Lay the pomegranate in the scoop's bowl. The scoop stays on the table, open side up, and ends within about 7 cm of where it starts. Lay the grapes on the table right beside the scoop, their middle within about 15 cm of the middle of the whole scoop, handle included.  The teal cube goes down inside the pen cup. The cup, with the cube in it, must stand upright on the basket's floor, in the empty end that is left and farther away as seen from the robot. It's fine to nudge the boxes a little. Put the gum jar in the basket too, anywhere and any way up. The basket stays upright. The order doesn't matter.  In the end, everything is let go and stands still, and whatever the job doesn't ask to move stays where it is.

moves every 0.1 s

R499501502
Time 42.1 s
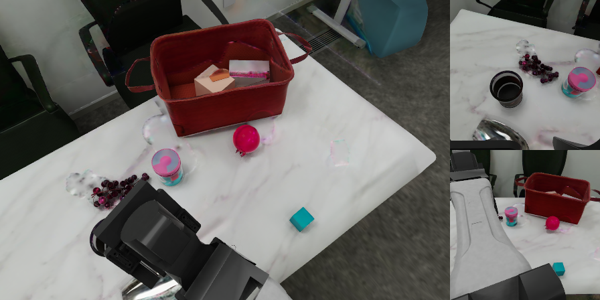C562 R469641277441569542558500582074

R497504507501501501500
R494508515502503503500
R490514524503504504500
R490524533504506504500
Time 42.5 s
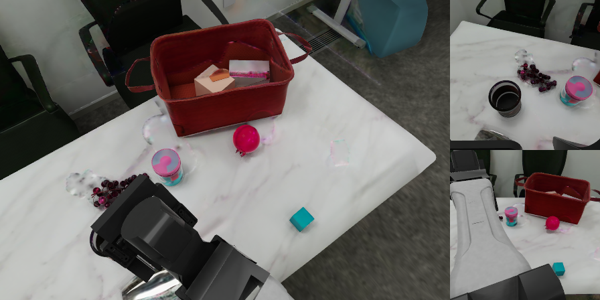C562 R467639281437563546559500580074

R491537540503508504500
R492545544503508503500
R494545547504509505500
R497541549507509507500
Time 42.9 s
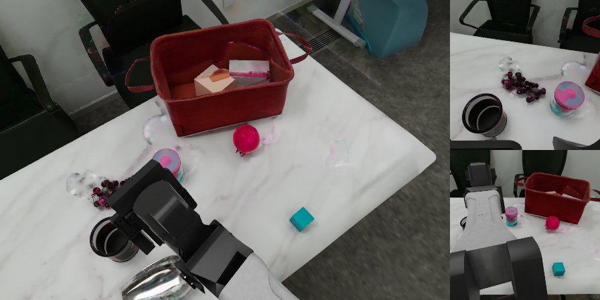C562 R465649294439557555567500574074

R500538549508509508500
R504536547509509508500
R507535543509509508500
R511533538509508507500
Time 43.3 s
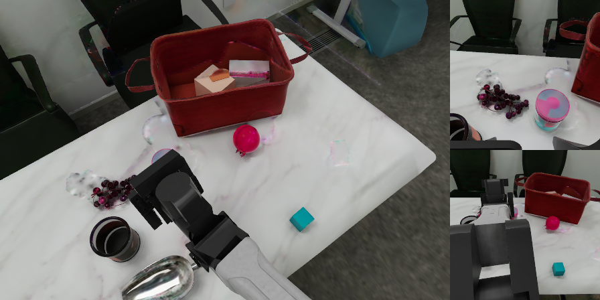C562 R467658308441547566574500567074

R514530533509508506500
R515527528508507505500
R515524521507506504500
R513522515505504503500
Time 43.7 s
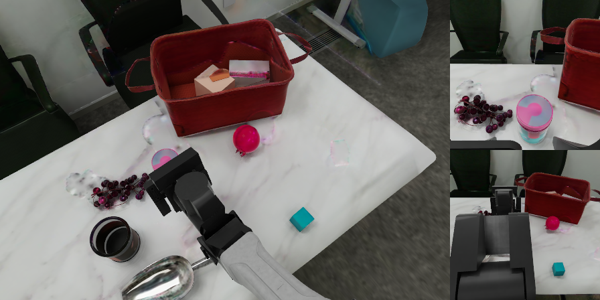C562 R470662317443536574579500561074

R511520509503503501500
R508519504
R506520500
R506523497497500497500
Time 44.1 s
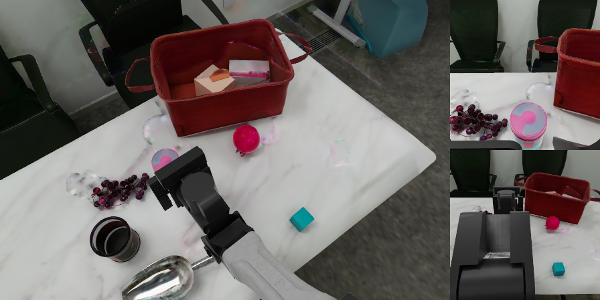C562 R471660319443530577580501559074

R507526496496500496500
R508528495495500495500
R508529495495500495500
R507526495495500495500
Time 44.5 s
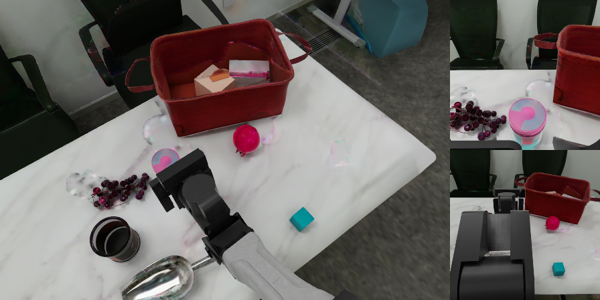C562 R472664319444533576581500559074

R505516497497500497500
R502505499
hold
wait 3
R495511506
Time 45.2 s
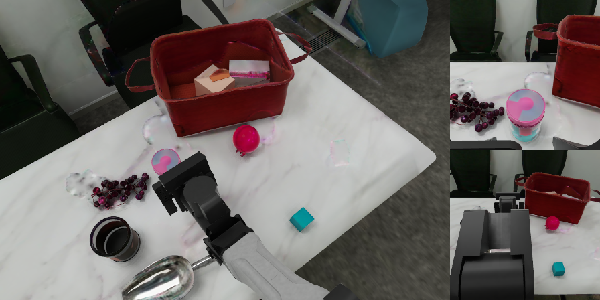C562 R473667318445535576581499559074

R492522513
R488530518
R487528521
R483513525503500502500
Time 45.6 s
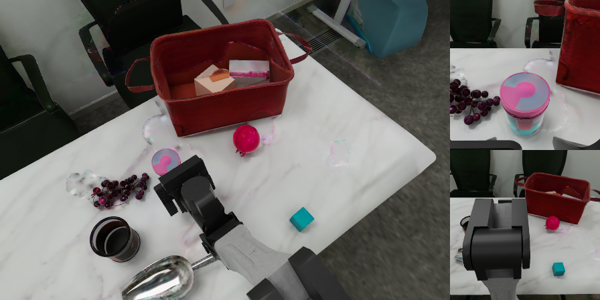C562 R472682321446541574581499559074

R480498528506500504500
R480485527508500506500
R481480526508500506500
R483483524506500505500
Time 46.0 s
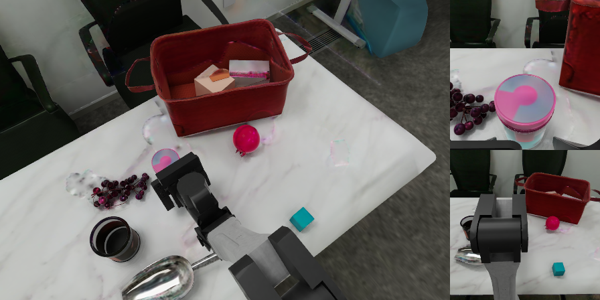C562 R468684326446539575581499559074

R484487522505500504500
R487489517504500503500
R489490515503500502500
R489490515503500502500
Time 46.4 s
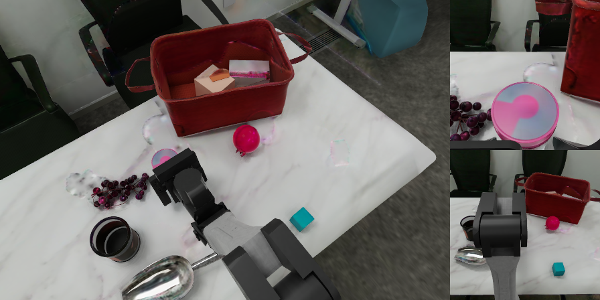C562 R466684329446537575581499559074

R488490516503500502500
R488492515503500502500
R489493515502500502500
R490492514502500502500
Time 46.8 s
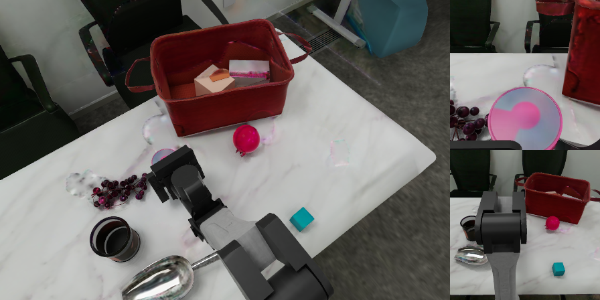C562 R464685331446537575581499559074

R491490512503500502500
R492489510503500502500
R493490509502500502500
R493490509
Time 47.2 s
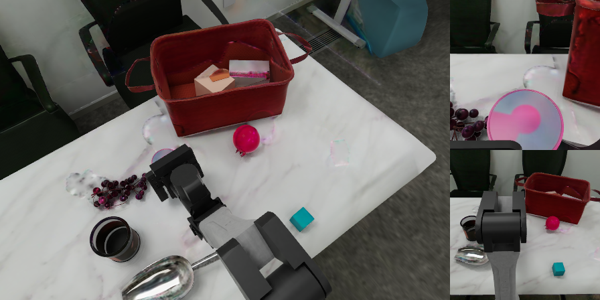C562 R464685332445537575581499559074

R493490509502500502500
R494491507
R497496503
hold
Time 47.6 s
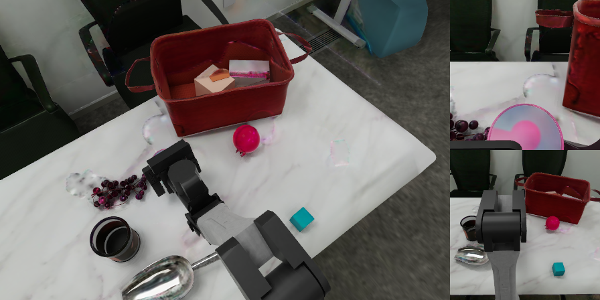C562 R462682334445534576581499559074

R500503499
R500502499
hold
hold
hold
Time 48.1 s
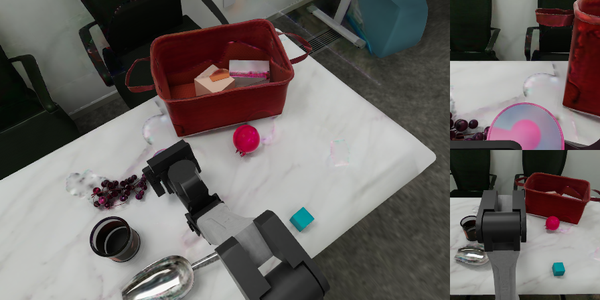C562 R462683334445534576581499559074

R500501499500500500460
R500501499500500500460
R500501499500500500460
R500501499500500500460
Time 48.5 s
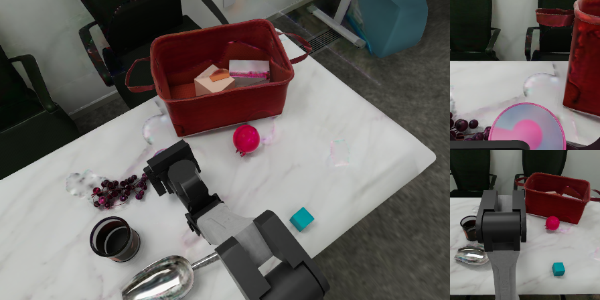C562 R462682334445534576581499559068

R500501499500500500460
R501490500
R502479500500501500490
R506467502500503499490
R510455504500504499490
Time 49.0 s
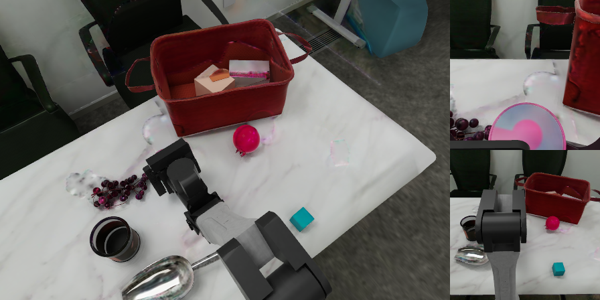C562 R462682334445538575581499559068

R515444509502506499490
R518435514504507500490
R523434517504508500490
R528439516504509500490
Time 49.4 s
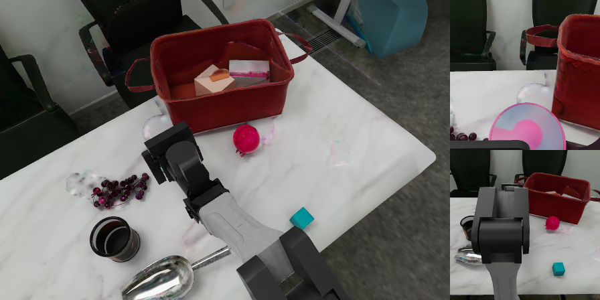C562 R465668337448537577583499556068

R531444514503509499490
R532448513503509498490
R531448513503509498490
R531445514504509498490
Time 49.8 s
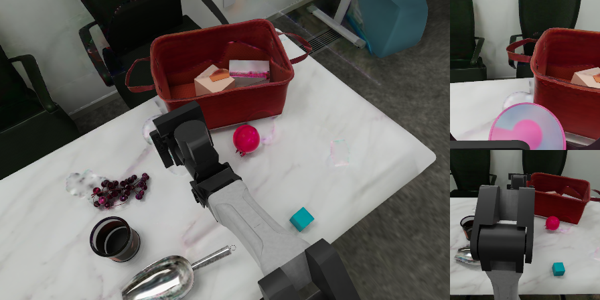C562 R473658342454539580586499550068

R532443514505509498490
R534442514505508498490
R535442515506508499490
R535443515506508499490
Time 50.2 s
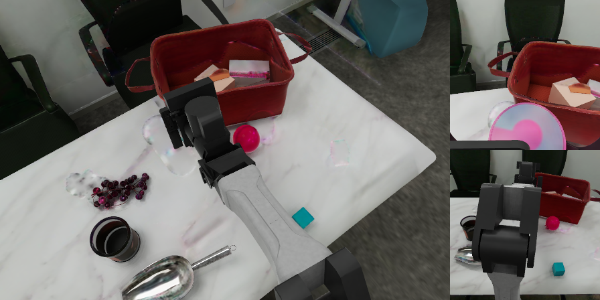C562 R481647349460538583590498544068

R534446516506508499490
R532449517506507499490
R531454521506507499490
R530463525505506498490
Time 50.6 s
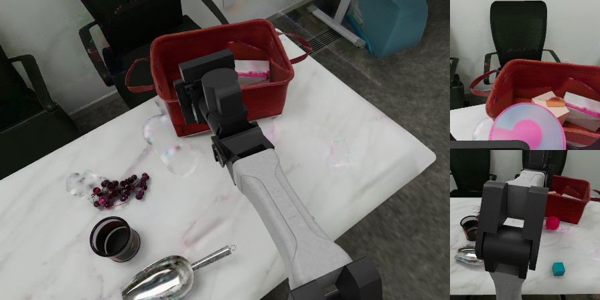C562 R490633356466533588593497536068

R529476531503506498490
R527489534501506497490
R525498535500505497490
R523499534500504498490
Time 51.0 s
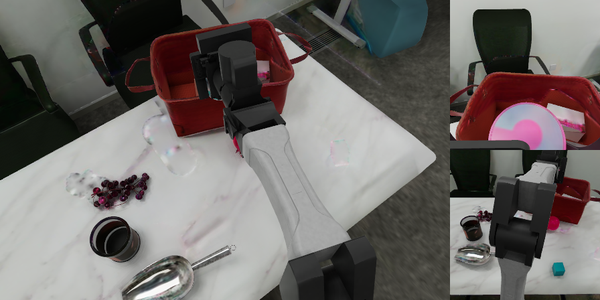C562 R498629369474532591596496529068

R522494535502504499490
R522489536504504500490
R522486537506504500490
R522486537506504500490
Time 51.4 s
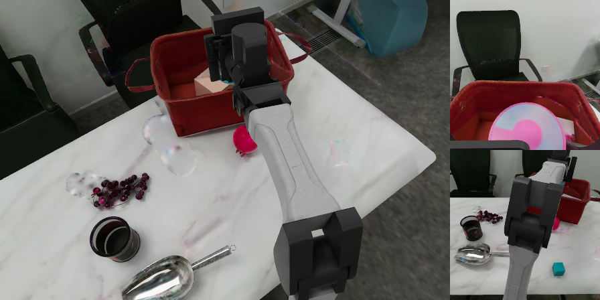C562 R505629381479530593597496523068

R522488537506504501490
R521490537506504501490
R521493536506504502490
R521495536507504502490
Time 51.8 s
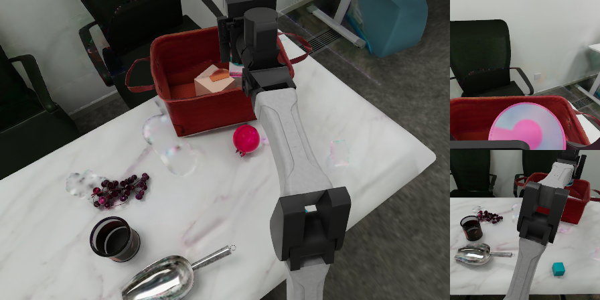C562 R512628394483524596598496518068

R520497534507504503490
R520499534507505503490
R517502531507504504490
R514505528506504504490
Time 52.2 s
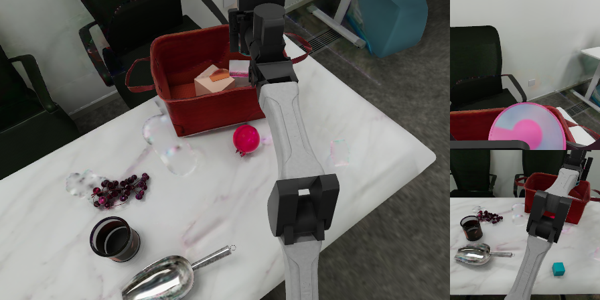C562 R517632405487519597599497514068

R510510520504503503490
R507511515502503502490
R504513509
R503511507501502502490
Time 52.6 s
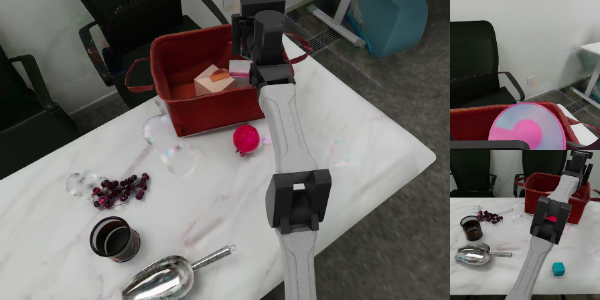C562 R519639410488520597599498512068

R503512506500502501490
R503518507499502501490
R503525508498502501490
R503525508498502501490
